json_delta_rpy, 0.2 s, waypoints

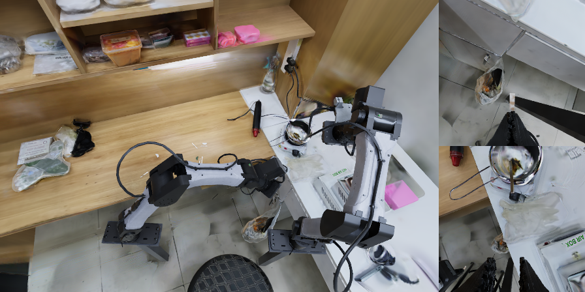R 271 -355 322, 46 1 -89, -2 -100 -3, 20. L 184 -218 87, 19 -53 -83, -71 -65 25, 2. Camera -176 -2 917, 55 0 -84, 4 -100 3

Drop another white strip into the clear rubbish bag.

{"right": {"position": {"x": -0.1, "y": -0.1, "z": -0.1}, "rotation": {"roll": -0.1, "pitch": -0.1, "yaw": 0.0}}, "left": {"position": {"x": -14.9, "y": -37.9, "z": -4.9}, "rotation": {"roll": -6.4, "pitch": 2.6, "yaw": 3.3}, "grip": 0.00}}
